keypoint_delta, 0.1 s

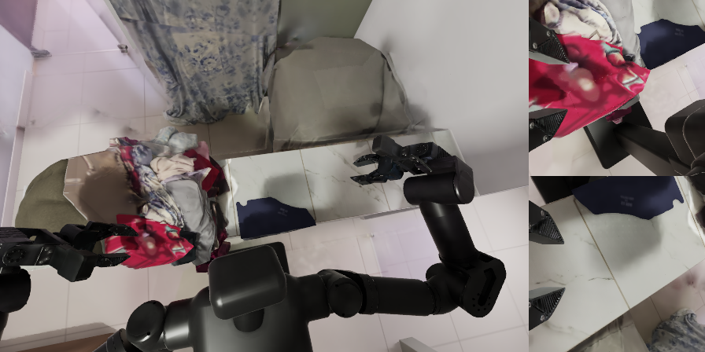R 368 749 246, -38 92 12, 31 0 95, 50. L -333 667 -2, 39 92 1, -29 13 -95, 53. Camera 973, 5 96 29, 100 -6 0

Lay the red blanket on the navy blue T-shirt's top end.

R500500500499500496501500504 L498503499502500509495504490
